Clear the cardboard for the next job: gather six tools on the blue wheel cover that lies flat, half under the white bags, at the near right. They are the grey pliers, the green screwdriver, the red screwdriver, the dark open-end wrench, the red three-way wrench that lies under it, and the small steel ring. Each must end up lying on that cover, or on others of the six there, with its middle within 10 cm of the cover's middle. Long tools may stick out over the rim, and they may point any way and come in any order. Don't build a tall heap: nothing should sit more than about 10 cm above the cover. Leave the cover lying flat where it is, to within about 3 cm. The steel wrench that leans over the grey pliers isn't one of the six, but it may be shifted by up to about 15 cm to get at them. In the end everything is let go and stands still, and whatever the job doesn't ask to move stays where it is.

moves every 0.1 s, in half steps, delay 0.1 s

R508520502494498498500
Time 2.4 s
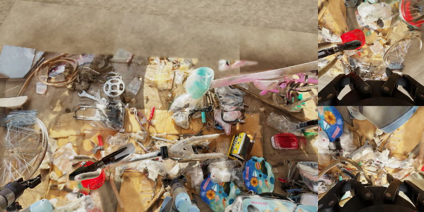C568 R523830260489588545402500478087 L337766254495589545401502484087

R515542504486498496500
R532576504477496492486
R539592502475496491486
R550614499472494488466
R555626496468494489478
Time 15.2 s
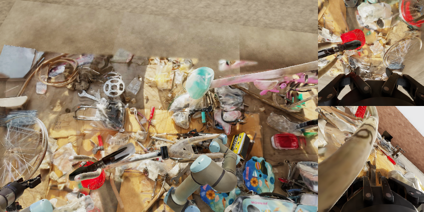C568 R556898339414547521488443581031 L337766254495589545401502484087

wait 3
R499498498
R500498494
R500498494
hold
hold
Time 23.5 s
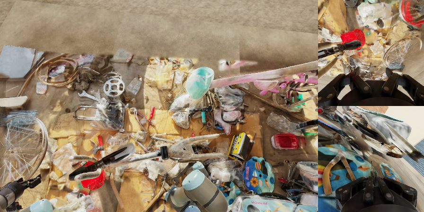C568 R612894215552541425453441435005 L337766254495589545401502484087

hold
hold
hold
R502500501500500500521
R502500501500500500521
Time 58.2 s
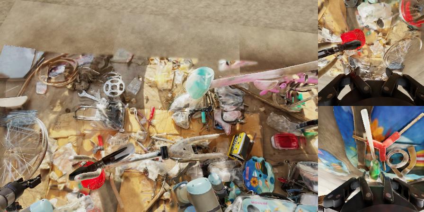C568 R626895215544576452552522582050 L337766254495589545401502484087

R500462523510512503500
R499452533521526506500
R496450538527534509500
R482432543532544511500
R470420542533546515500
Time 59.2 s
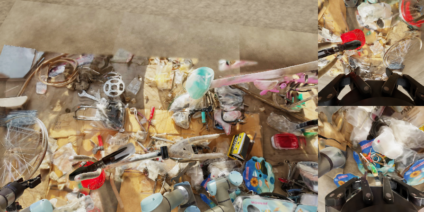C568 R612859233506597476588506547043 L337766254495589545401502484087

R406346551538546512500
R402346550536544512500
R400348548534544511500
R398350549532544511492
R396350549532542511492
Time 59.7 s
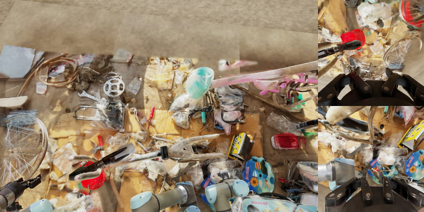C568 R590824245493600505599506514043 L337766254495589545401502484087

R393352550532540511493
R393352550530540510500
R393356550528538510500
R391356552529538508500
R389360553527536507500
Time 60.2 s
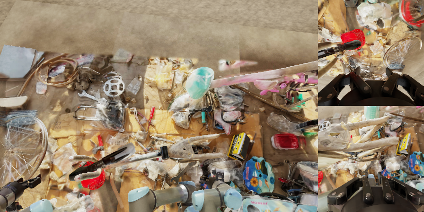C568 R566791256491594532598515486036 L337766254495589545401502484087

R388360557528536505500
R386362556526530505500
R387362559526530503500
R388362561525526500500
R388364563525526498500
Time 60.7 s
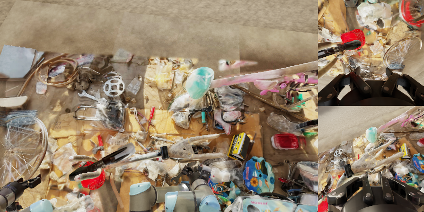C568 R541759269498585553591524465036 L337766254495589545401502484087

R389364559528520497500
R387364559528520495500
R385360558531518492500
R383356558534518490500
R384366554537516487500
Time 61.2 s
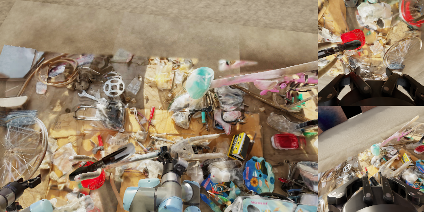C568 R514728282512571570585529456036 L337766254495589545401502484087

R389378551539514486500
R401400544541510486500
R409410540540506488500
R412422535540500488500
R411430530539498486500
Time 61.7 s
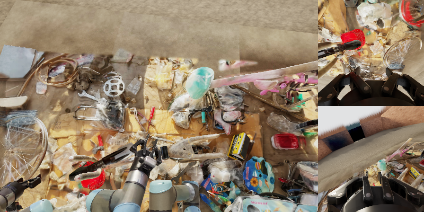C568 R491703293524544587585534459036 L337766254495589545401502484087

R441458519528496489500
R455468515527494491500
R448472515529490491500
R423478519537478485500
R416490519539468486500
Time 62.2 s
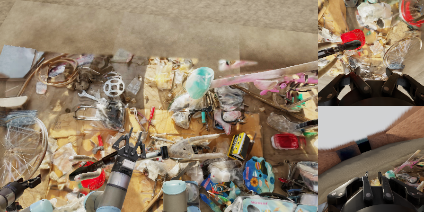C568 R476693298523518596590534472036 L337766254495589545401502484087

R421516510528458487500
R432536505517456490500
R456540494506464493500
R474540495497476495500
R484552490489478495500
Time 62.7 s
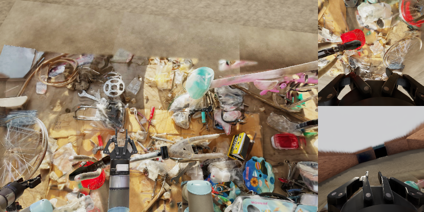C568 R461698299495500600596528505036 L337766254495589545401502484087

R487564486485480496500
R488578482483480495500
R495552486488488497500
R497516495
hold
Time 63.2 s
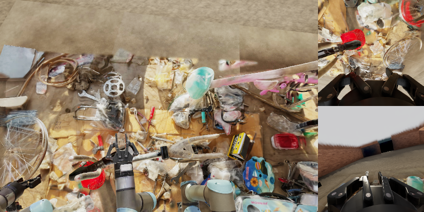C568 R459709297483509598596526514036 L337766254495589545401502484087

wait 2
R498524493494496498500
R498548485488492497500
R500590469479490494500
R503614459475488491500
R508646446468492489500
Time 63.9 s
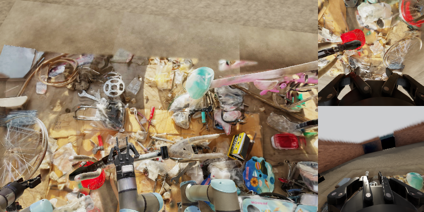C568 R459719293479518596596524517036 L337766254495589545401502484087

R512662439466494487500
R520672431466500487500
R521672429469504485500
R525670430473510486500
R527670431477514486500
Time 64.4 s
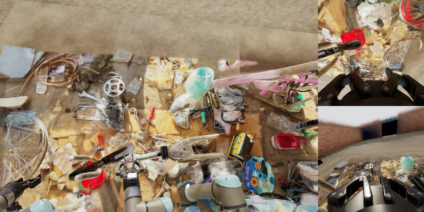C568 R462756279480543588597518513036 L337766254495589545401502484087

R533672436483518485500
R537672439486520484500
R542672449490524483500
R545674456494524482500
R551674472500528484500
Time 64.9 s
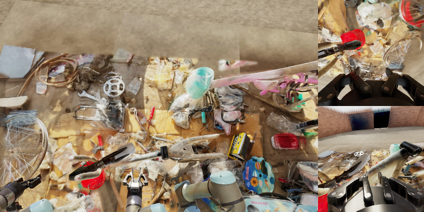C568 R470795265499555583600507496036 L337766254495589545401502484087

R553676481504528485500
R557674503508530484500
R557672517512530485500
R560664545516530486500
R563660558520528489500
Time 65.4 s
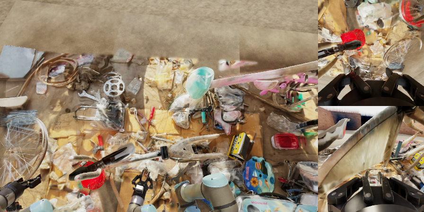C568 R482834265525549583596495474036 L337766254495589545401502484087

R565650582520524493500
R567644592522522495500
R565630613519520499500
R563622620518520501500
R556600625514518502500
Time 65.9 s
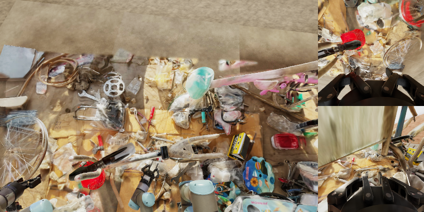C568 R497867284542535584590497456036 L337766254495589545401502484087

R549584621512516501500
R538560605506514502500
R533546594504512501500
R523530577501510502500
R520524572499510502500
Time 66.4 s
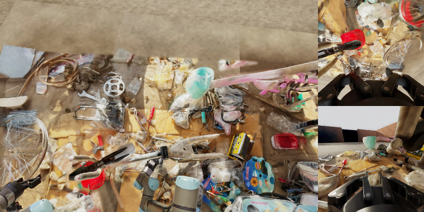C568 R506883309551530580584502446036 L337766254495589545401502484087

R522522574497512503500
R527524586495514505500
R527522578493512502500
R526520565493510502500
R514512533496506499500
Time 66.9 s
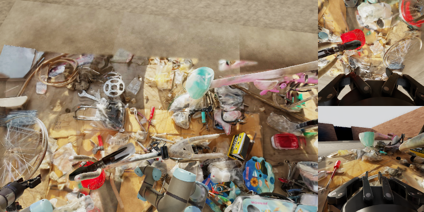C568 R512888326557534574579502438036 L337766254495589545401502484087

R509506515
hold
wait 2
R499500510502500499500
R502498517503500497500
R506498533504500493500
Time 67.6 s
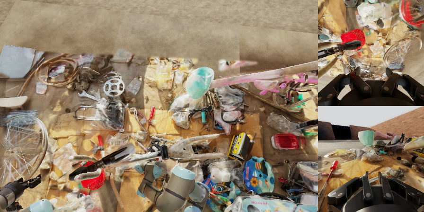C568 R513889329559534573577501437036 L337766254495589545401502484087

R510498542505500491500
R517506554501504490500
R522510558496506493500
R525518552488508499500
R524520544484506506500
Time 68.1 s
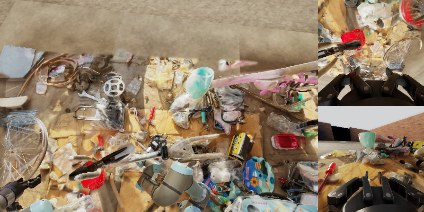C568 R516890340563531572576497435036 L337766254495589545401502484087

R518524534480504511500
R513522528479502515500
R502520523481496518500
R496516522480494520500
R486508521484490521500
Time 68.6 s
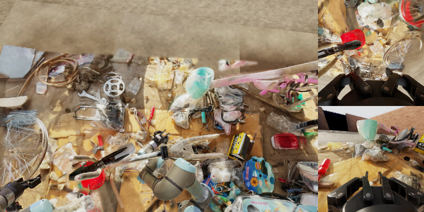C568 R518895347559547565576495435036 L337766254495589545401502484087

R482506522484488521500
R466498526490484516500
R455496527491480512500
R445490527494476509500
R444492524492472506500
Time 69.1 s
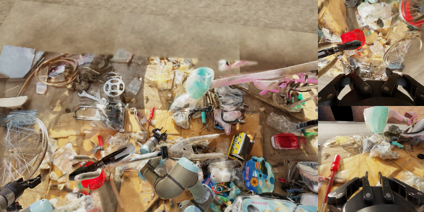C568 R512895352544560566584499445036 L337766254495589545401502484087

R444490522493470504500
R447490521493468504500
R444492514491464502500
R441494511491462502500
R445496506492464500500
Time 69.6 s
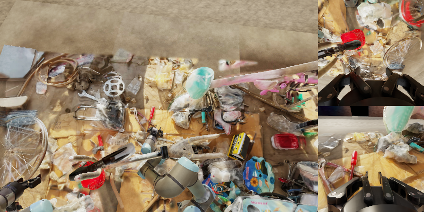C568 R499893356525566571595499468036 L337766254495589545401502484087

R449496505494466500500
R458498501494472498500
R463500500494476498500
R469500498496480499500
R471500499496480499500
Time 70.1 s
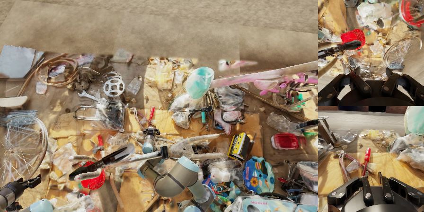C568 R488892357508570571600497491036 L337766254495589545401502484087

R474500497498482499500
R476502496496482499500
R478500496498484499500
R480500497498486499500
R486498498500490500500
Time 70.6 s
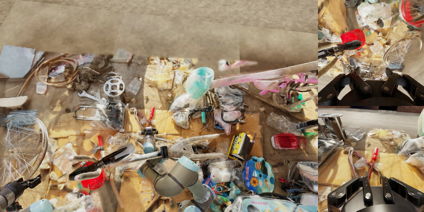C568 R482892356499571570600497505036 L337766254495589545401502484087

R490500497500492500500
R496500499
hold
hold
hold
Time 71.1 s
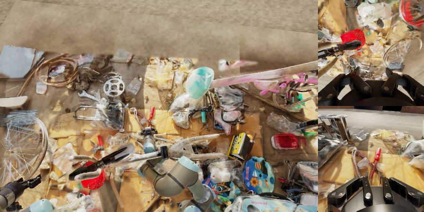C568 R480892356495571570599497510036 L337766254495589545401502484087

R500502500497504503500
R501504498498508508500
R499504498497512512500
R499500498499512512500
R499504498497512512500
R497502497496512514500
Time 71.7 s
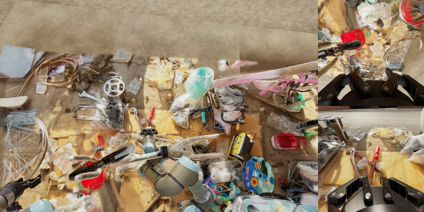C568 R481893355496572569600503503036 L337766254495589545401502484087

R495504495496514514500
R495504495496514514500
R495504495496512514500
R495506495496512514500
R494510490494512513500
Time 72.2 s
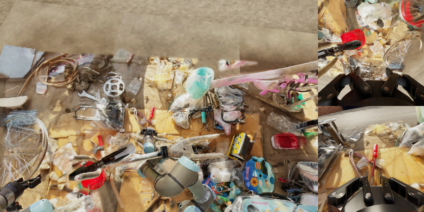C568 R480894354495573568599513493036 L337766254495589545401502484087

R495512488493512512500
R491516485491508510500
R493514486492506508500
R494510490495504505500
R496506491
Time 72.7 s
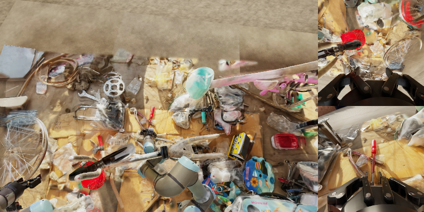C568 R479897352494577564597521485036 L337766254495589545401502484087

R497502495
hold
R498498499500500500464
R498498499500500500464
R498498499500500500464
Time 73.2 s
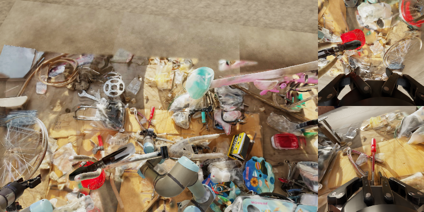C568 R478898351494577563596521484028 L337766254495589545401502484087

R498496499499500502480
R500496500499500502492
R500498500500500500492
R501498502500500500492
hold
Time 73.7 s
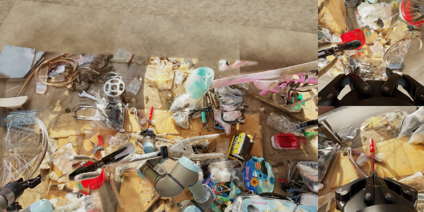C568 R478897351493577563596521484007 L337766254495589545401502484087

hold
hold
hold
R514496508504500493492
R527492515508502486492
R536490520511502480492
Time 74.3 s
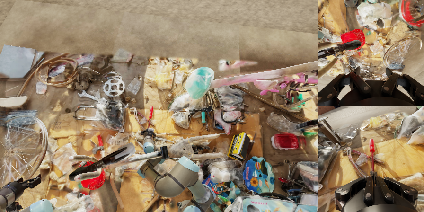C568 R479897352495577564597520484007 L337766254495589545401502484087

R537490516510502480492
R538494512508500479492
R543496509505502474492
R551496510504502470492
R558496507503502466492
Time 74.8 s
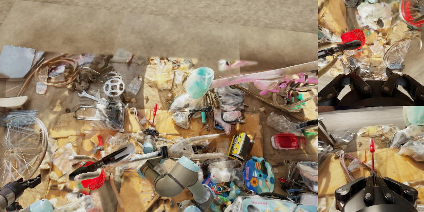C568 R488895355509572569599504484007 L337766254495589545401502484087

R561496504502500461492
R566496499501500457492
R570496494498500452492
R571496490497500449492
R562496485498502454492
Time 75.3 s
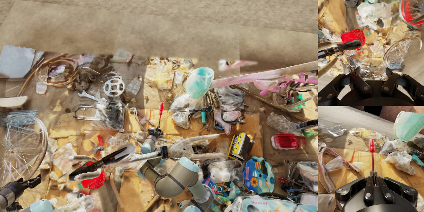C568 R503893356532565569594472483007 L337766254495589545401502484087

R552498483500504461492
R538498481502508468492
R530498481505508472492
R520496480508508477492
R515496481509506482492
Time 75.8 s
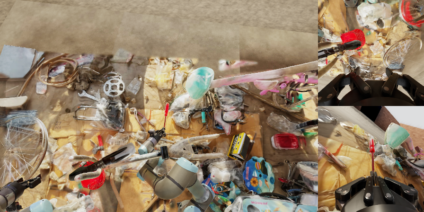C568 R513892352551552568582447478007 L337766254495589545401502484087

R512496485510506484492
R510496486512504487492
R506494485514502487492
R505494483513500489492
R501494482513498489492
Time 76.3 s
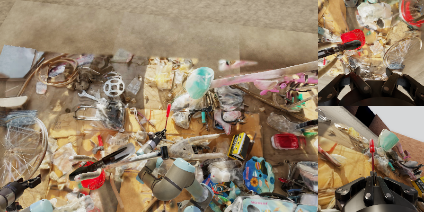C568 R515889349559539571575441470007 L337766254495589545401502484087

R499494481515498491492
R497492472516494494492
R495490465515492498492
R493488450510490503492
R488484443504490509492
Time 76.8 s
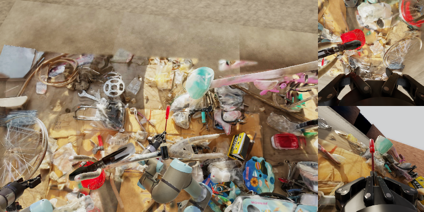C568 R515887344558528577574442466007 L337766254495589545401502484087

R488488429498490514492
R487494424493490517492
R487502408495494519492
R486506397496496522492
R486510391502504525492
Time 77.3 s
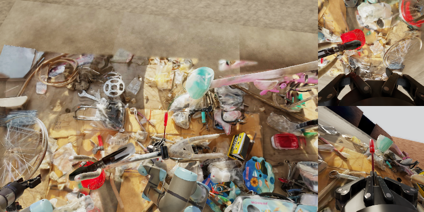C568 R512885327549536580582450472008 L337766254495589545401502484087

R485514394504508524492
R482512396502516525492
R480508395498518524492
R471498383492530531492
R464492372489538532492
